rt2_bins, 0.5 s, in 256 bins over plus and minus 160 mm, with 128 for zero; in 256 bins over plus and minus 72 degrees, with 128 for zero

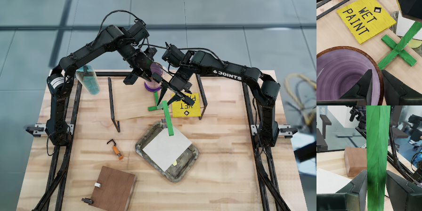R 61 4 281, -77 58 -28, 51 81 29, 20. L 198 52 249, -32 -57 -76, -87 50 -1, 10. Camera -312 4 1072, 43 1 -91, 1 -100 -1

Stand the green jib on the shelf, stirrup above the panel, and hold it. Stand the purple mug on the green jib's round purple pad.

0 129 128 128 128 128 128 228 128 127 128 126 127 128 147
